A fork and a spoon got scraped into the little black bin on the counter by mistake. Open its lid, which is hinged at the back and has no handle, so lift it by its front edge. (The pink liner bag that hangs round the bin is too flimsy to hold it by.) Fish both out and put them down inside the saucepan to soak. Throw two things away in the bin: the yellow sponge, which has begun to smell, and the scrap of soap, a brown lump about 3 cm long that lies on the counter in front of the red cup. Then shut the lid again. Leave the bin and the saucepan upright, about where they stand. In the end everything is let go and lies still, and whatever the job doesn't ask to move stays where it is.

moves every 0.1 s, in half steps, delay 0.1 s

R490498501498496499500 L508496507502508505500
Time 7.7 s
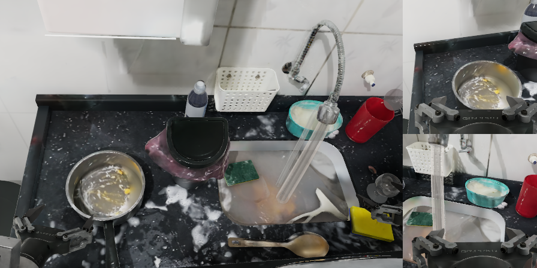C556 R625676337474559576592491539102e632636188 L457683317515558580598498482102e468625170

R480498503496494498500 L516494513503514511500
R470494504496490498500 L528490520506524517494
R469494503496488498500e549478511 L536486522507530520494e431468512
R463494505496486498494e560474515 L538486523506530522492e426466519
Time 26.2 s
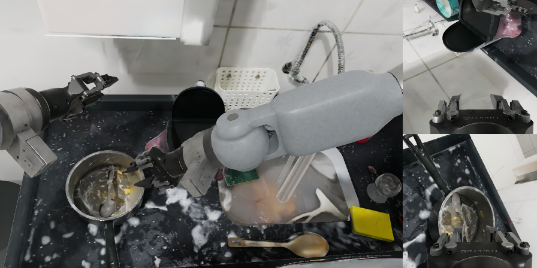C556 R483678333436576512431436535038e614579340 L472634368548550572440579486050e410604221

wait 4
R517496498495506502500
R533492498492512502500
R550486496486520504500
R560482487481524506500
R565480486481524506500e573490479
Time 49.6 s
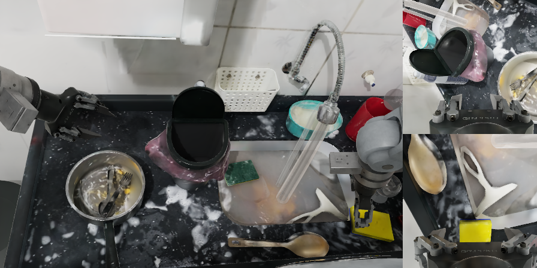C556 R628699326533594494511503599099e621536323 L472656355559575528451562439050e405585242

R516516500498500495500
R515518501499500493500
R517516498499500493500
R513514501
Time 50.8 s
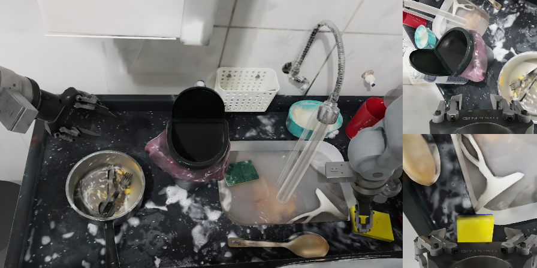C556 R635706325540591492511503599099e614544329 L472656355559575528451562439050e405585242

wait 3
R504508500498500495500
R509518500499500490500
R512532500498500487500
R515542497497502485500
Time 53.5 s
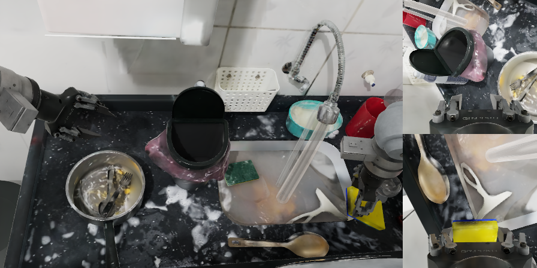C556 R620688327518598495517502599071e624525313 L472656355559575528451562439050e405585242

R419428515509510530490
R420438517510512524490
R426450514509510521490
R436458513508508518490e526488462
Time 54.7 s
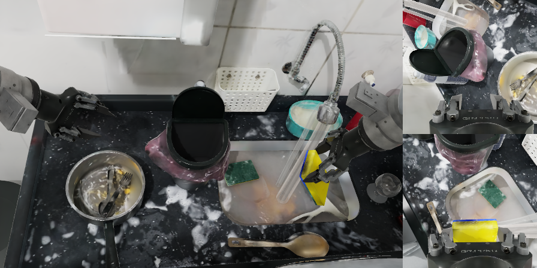C556 R578661335477597510537499593071e637514289 L472656355559575528451562439050e405585242

R438472518508514507490
R438474518506514506490
R438476518506512506490
R437478520509514505490
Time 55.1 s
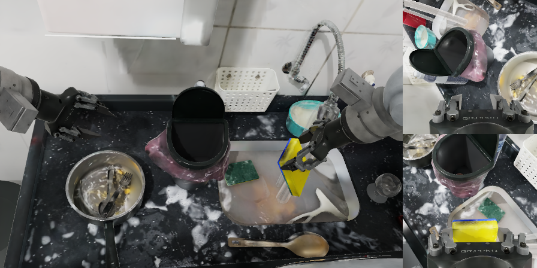C556 R565655339473595517547497588071e633512290 L472656355559575528451562439050e405585242

R437478520509514505490
R436478517506514506490e481502517
R436478522506514506490e486508525
R433480522505514507490
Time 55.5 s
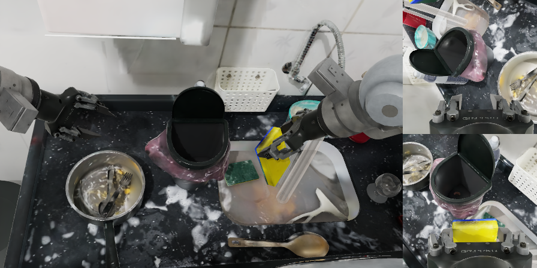C556 R552651344472593525557495582071e627512292 L472656355559575528451562439050e405585242

R434484525507516508490
R436488529508518507490e481518542
R436494529506526506490e484530555
R431496530504532509490
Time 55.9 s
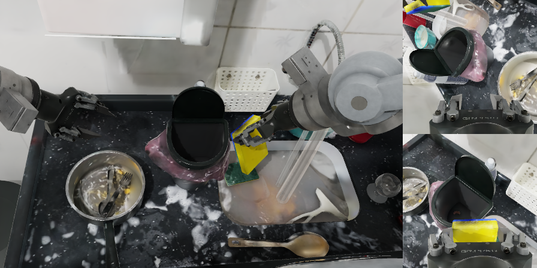C556 R540648350472590534569494572071e622514299 L472656355559575528451562439050e405585242

R456498517502516505490
R465500517503514504490e498534545
R466502525503520504490e527572576
R456502517501520507490
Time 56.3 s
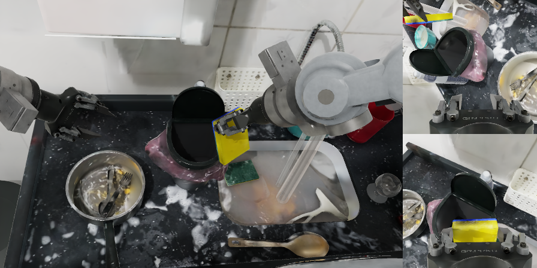C556 R531648355476588540580494560071e619519308 L472656355559575528451562439050e405585242

R470500509499512506490
R477502505500508504490e512548541
R482500513501512503490e510552540
R479502509500510504490
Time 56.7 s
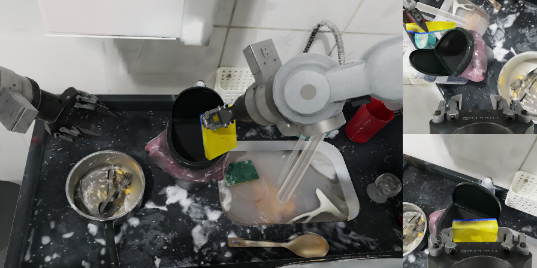C556 R526648357477587543585496553071e621531319 L472656355559575528451562439050e405585242

R481500510500508504490
R486500508501508503490e505542528
R489500508502508501490e508550532
R486502504499506502490
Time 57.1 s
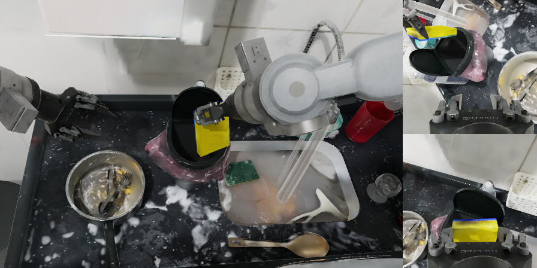C556 R522649359479587545588497547071e621538324 L472656355559575528451562439050e405585242

R487500507499506502490
R491500509501506503490e506544522
R495500504e512542520
R497502496
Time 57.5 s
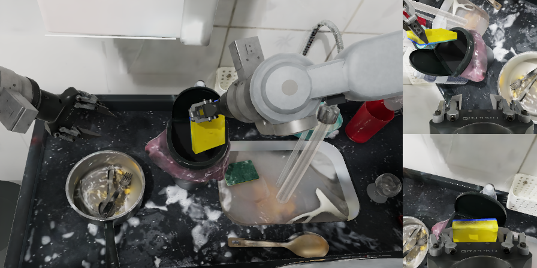C556 R520649361479586546590498544071e621544328 L472656355559575528451562439050e405585242

hold
hold
hold
hold
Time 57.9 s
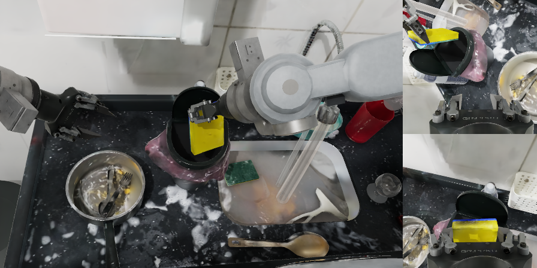C556 R520649360479586546590499544071e621547329 L472656355559575528451562439050e405585242

R501516507501508498490
R500534509503518499490
R495558509503526499490e457570540
R495572509502530496490e449594547
R492578502494522499490
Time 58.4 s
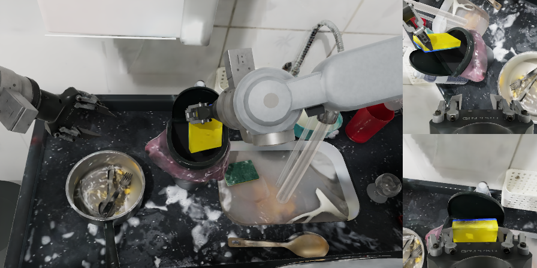C556 R521656364487585552596497529071e616554333 L472656355559575528451562439050e405585242

R491574504491514500490
R499572513489514499490e490588522
R501574510488510498490e498600520
R500572504485508499490
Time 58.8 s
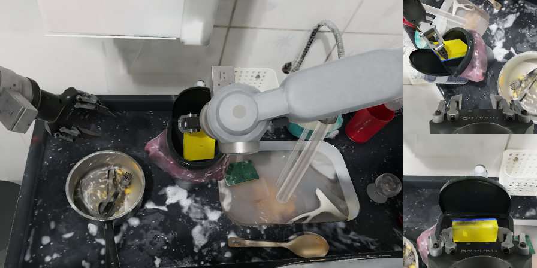C556 R520670366494588548598497519071e611569339 L472656355559575528451562439050e405585242

R501566507485506499490
R498560508485504499490e500558504
R499558506485504499490e501560503
R498552504487502499490 L507500504496494495500
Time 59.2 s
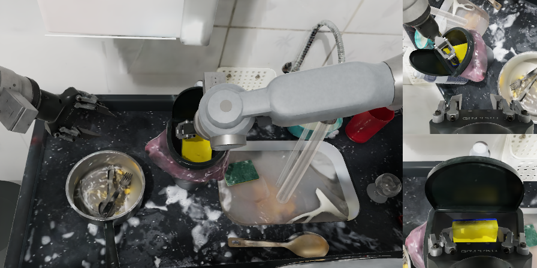C556 R520683367496592539599497516071e611581340 L472656355559575528451562439050e405585242

R500546504488502500490 L513500509492488489500
R499540502491502500490 L520500513488482484500
R500536500492500498490 L524502515486480481500
R498522499496498500514 L528500515487480479500
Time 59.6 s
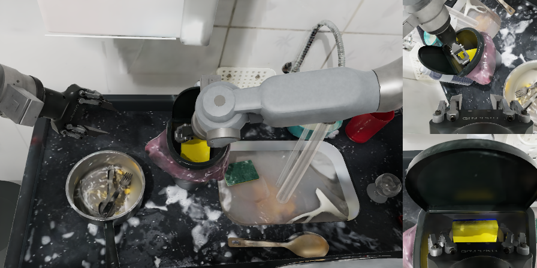C556 R520692368497595532599498515071e611588340 L475655357563572530463562431050e405583244

R498508499497500501510e503514499 L525504516484478480500
R499494497502500501507 L528502515484478480500
R499484497 L527502517484478480500
R498466495507500499500 L528502515485478478500
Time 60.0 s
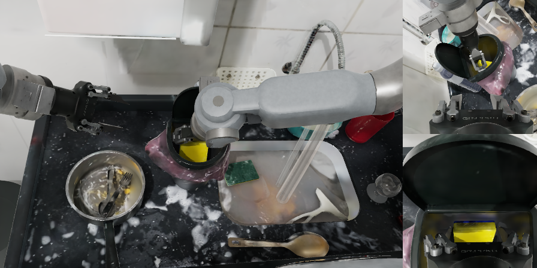C556 R520693367497595531599498515081e611589340 L482655360569565533484558420050e405581247

R499452497512500500500 L527502517485478478500
R497438489512496502500 L526502514486480481505
R499430486512492502500 L525502514486480483505
R500444488511494501500 L518502508491486488500
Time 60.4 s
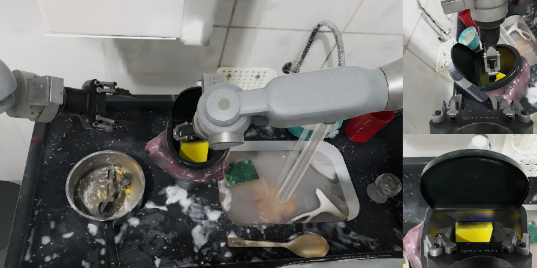C556 R520683366496592538599497516081e612584340 L487655364572557538506550414053e405579250

R504446484508488502500 L521504507489488487500
R510438478506482501500 L525502512487482482500
R509450484504486500500 L517504507491488488500
R510468485500480500500 L519504506489486487500
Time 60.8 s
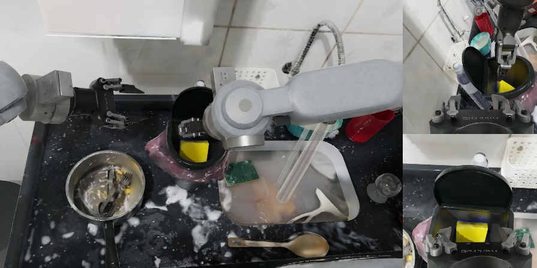C556 R522672364492590543597497524081e617577339 L492655366574552542521543412055e406578252

R519478483496470500500 L526500514486480481500
R524474481495468502500 L532502513485480478500
R525474480496468500500 L532502513485480478500
R516484488498482499500 L519502506491488488500
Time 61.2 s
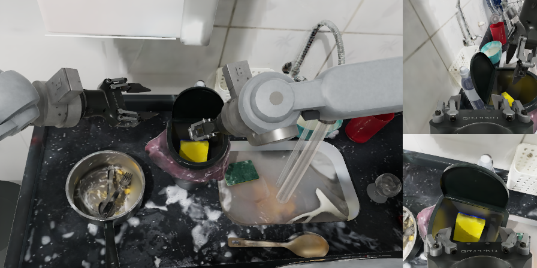C556 R525667359484591537590498544081e627573336 L498654369574546548538530413055e406577255

R514486492499484502500 L518502505491490491500
R512486486497478501500e543506485 L519498511492486486500
R517484489497480501500e541506484 L521502507491488488500
R505492491497488501500 L513502501495494493500
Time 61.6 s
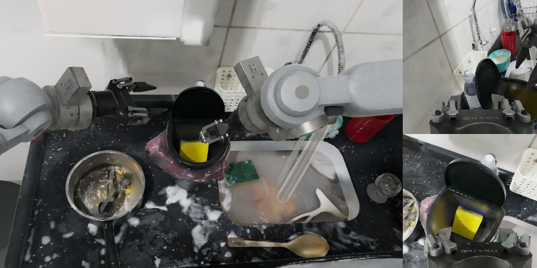C556 R528664357479592533583499556081e635572333 L501654371574543553549520415055e406576257

R508494493498492499500 L511500501497496494505
R507492492500490500500 L510500503495492493505
R507490495499488502500 L511500504495492493500
R507492492497488501500 L514500503495494493500
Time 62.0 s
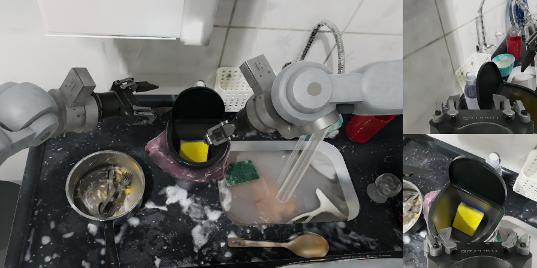C556 R530663355476592530578500563081e639572331 L503654372573541555554515417059e407576258

R507490495498490499500 L511500504495494493500
R507490495500490500500e511470488 L511498504495494493500
R504494497500494500500e508472490 L509500500497496496500
R506498501 L505502498
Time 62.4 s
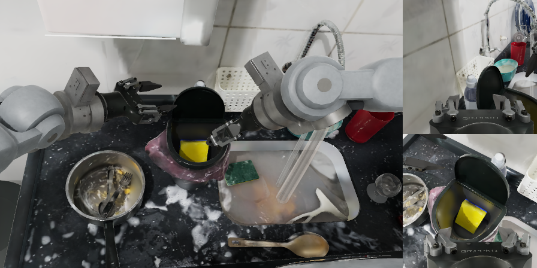C556 R531661354474592528573501568081e642570329 L506654373572539557558510419059e407576259

L502502496
hold
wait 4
R513494493502492501500 L515508506
R525488488504484502500 L529516514
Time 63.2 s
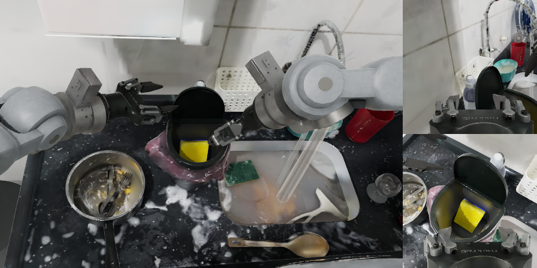C556 R532661354474593527572500569081e644568328 L506654373572539557559510420059e407576261

R544480483504478502508 L547524519
R553474479504474502508e566462443 L552528526
R555470478505472503510e561428431 L543522510507506508494
R562472479507472499506 L526510494515512515494
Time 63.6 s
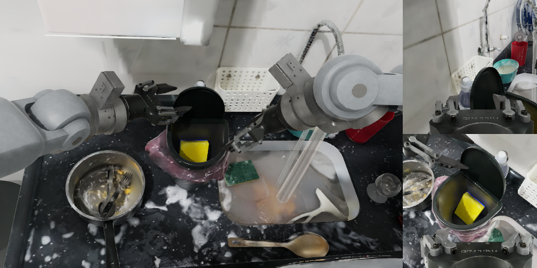C556 R540657350467591525559499581088e654564320 L515659377572539557558511419059e410573271

R563474477505472498508 L512500482522514519489
R563472477504472500506e537418413 L508498473524516522492
R563472480506472501509 L507496470525516521490
R561474481506474501506 L505500471525516521494
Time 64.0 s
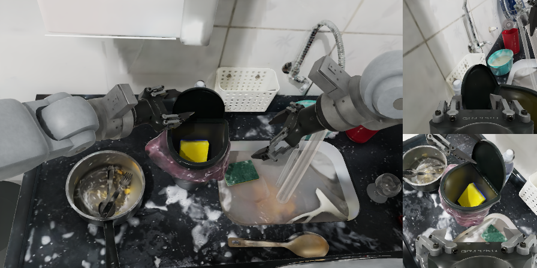C556 R551651345462590520539496592097e662548304 L517660374572541556546533417047e410572272

R535484485502486501500e519472449 L506502469522516521492
R512494495e492464477 L506502469522516521495
L507504467524516522494
L505510466524516522500
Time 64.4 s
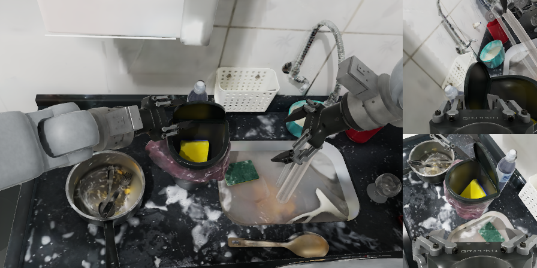C556 R558649343460590519531494595102e666542295 L516660369571543555529554421039e409573268

Re479464493 L507512467521518523495
Re469452490 L504514468521516523500
R504502500 L505516471521516523500
L506522469521516523500
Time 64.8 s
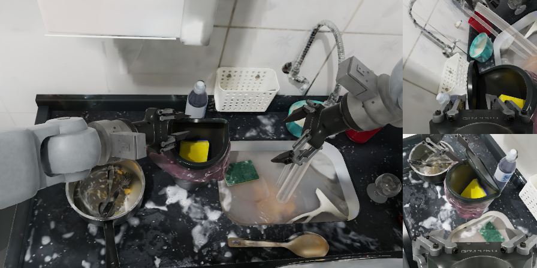C556 R558649343460590518531494595102e662537294 L516663363570547554508570429034e408573265

Re466454491 L506520473523516524500
Re455440487 L504522472520516525500
R505500503 L502522476520514525511
L503522479522512526511
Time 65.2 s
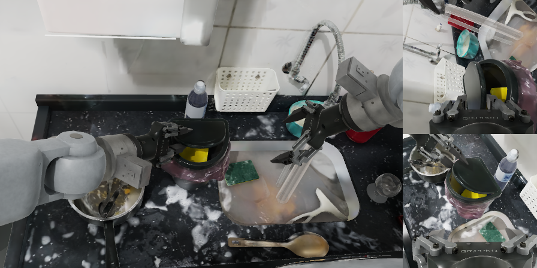C556 R557649342460590518530494595102e658532293 L516667359567551554486581442035e408573264

Re461456488 L497516473518508521512
Re453446486 L492510468513506514506
R507500504 L468486475506508506516
L455468482500512500513
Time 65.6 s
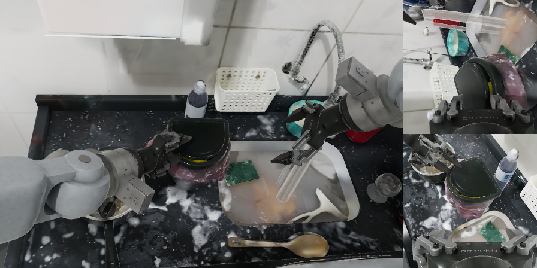C556 R558649342460590518530494595102e654527292 L514669354564553556471584454049e407576259

Re471470491 L458466497501506498509
Re465466490 L464472503503504499522
L469472499502508501520
L469472503502506501514
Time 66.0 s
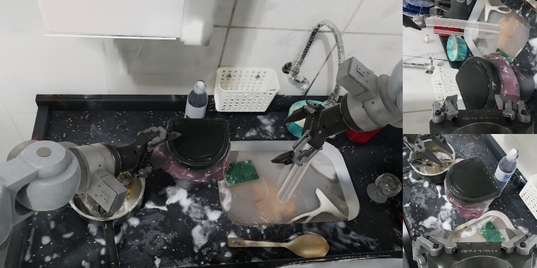C556 R558649343460590518530494595102e650523291 L507663351567553552468584456071e405588239

L475476504503504499500
Re476478494 L480484503501504498500
Re476478494 L482488504
L485488503
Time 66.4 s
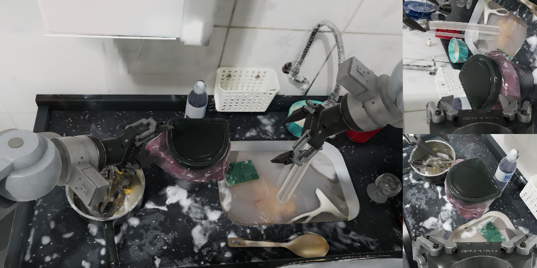C556 R558649342460590518531494595102e649522291 L503660351569552549467584457080e407596231

L488490500500502500500
L490490501
L487490502500502500500
L488490500
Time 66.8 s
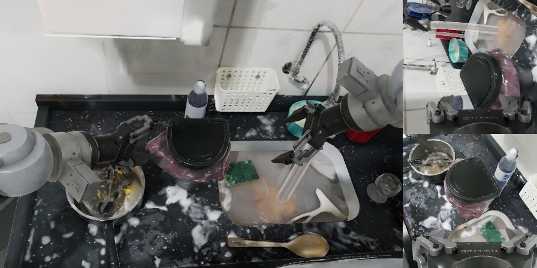C556 R558649343460590518531494595102e647521290 L501658351570553548466584458080e407597229

Re488490498 L492494502
Re489490496
hold
hold
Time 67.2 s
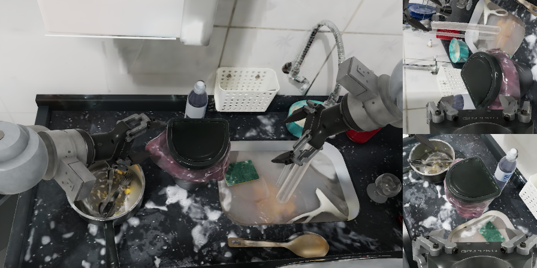C556 R558649343460590518531494595102e646520290 L500657351570553548466584458080e408598228

hold
hold
hold
hold
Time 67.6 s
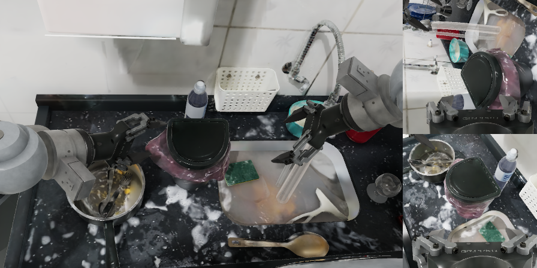C556 R558649343460590518531494595102e646519290 L500657351570552548466584458080e408598228

hold
hold
hold
hold
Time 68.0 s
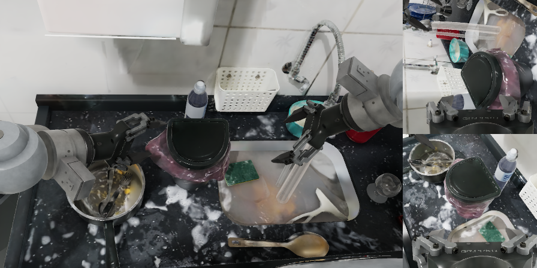C556 R558649343460590518531494595102e646519290 L500657351570552548466584458080e408598228

hold
hold
hold
hold
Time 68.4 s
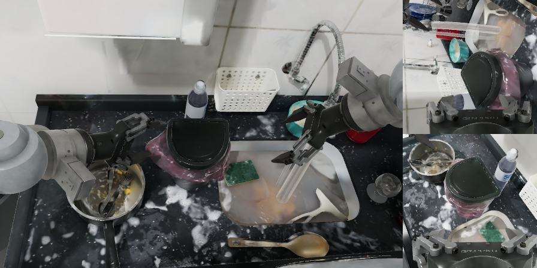C556 R558649343460590518531494595102e646519290 L500657351570552548466584458080e408598228

done
